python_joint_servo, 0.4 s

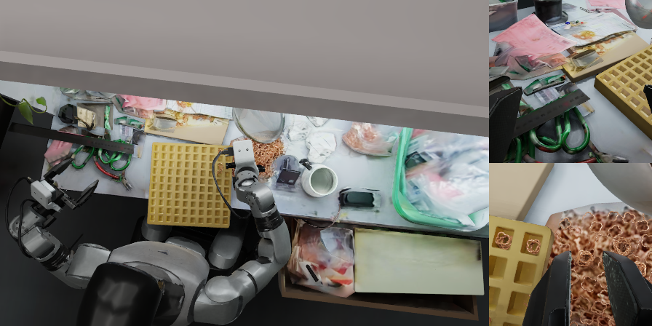R joints -40 -35 25 -5 78 69 -36, 334 -92 58, 55 26 -79, 43 -90 0, 21. L joints 23 21 72 -40 -23 46 -80, 163 276 174, 88 -38 -27, -39 -92 4, 82. Camera 248 -124 1011, 6 2 -100, 29 -96 0
right.servo_j([-0.690, -0.609, 0.437, -0.089, 1.369, 1.196, -0.633])
right.gripper.move(0.021)
left.servo_j([0.403, 0.359, 1.254, -0.702, -0.407, 0.811, -1.394])
left.gripper.move(0.082)

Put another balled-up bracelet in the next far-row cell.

right.servo_j([-0.661, -0.603, 0.492, -0.063, 1.269, 1.123, -0.552])
